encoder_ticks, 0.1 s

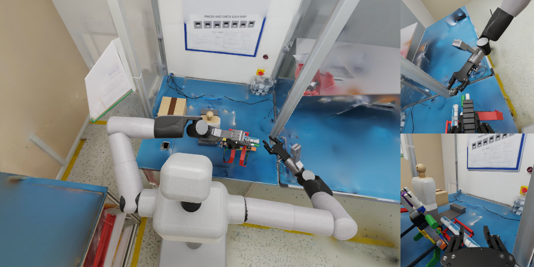R joints 46 101 -88 -97 93 -43 43, 409 -364 156, 76 65 0, 65 -76 0, 38. L joints -106 22 89 -111 -74 36 -13, 322 -204 267, 15 -80 -59, -90 14 -42, 22. Camera -199 -34 1173, 52 3 -85, 7 -100 1
2569,3194,1045,941,3107,1555,2542,38,844,2303,3061,782,1204,2455,1904,22

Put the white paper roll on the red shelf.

2569,3194,1045,941,3107,1555,2542,38,842,2298,3065,801,1214,2446,1886,0
